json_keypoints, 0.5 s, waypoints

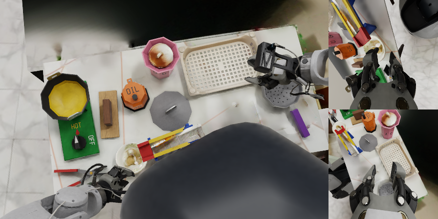R 327 -321 210, 48 57 -67, 77 -64 0, 43. L 227 129 74, 11 -51 -85, -72 55 -42, 28. Camera 181 19 1011, 19 -9 -98, -44 -90 0
{"right": {"points": [269.7, -389.9, 289.7, 303.0, -301.0, 209.8, 351.4, -341.5, 209.8]}, "left": {"points": [214.0, 190.3, 175.9, 209.6, 141.7, 63.7, 244.0, 115.4, 83.8]}}

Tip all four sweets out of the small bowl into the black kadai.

{"right": {"points": [269.7, -389.8, 289.9, 302.6, -300.7, 209.9, 351.6, -341.7, 210.0]}, "left": {"points": [219.7, 183.6, 157.7, 215.3, 134.2, 46.0, 248.5, 108.7, 65.6]}}
